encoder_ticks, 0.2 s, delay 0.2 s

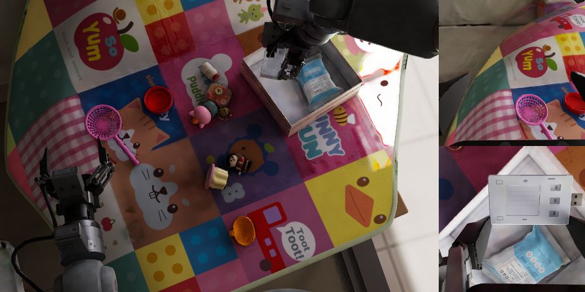R joints 41 57 -119 69 82 -23 -31, 585 -268 104, 14 18 -97, 84 -55 2, 73. L joints 75 -71 -24 -117 -17 22 -3, 538 199 223, 95 -18 -24, -18 -98 1, 98. Camera 131 66 1280, 27 -11 -96, -38 -93 0
2519,2700,694,2837,2980,1787,1692,73,2906,1244,1770,721,1860,2297,2018,98

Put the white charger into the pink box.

2436,2735,682,2748,2953,1859,1666,54,2835,1211,1840,746,1860,2413,1944,84
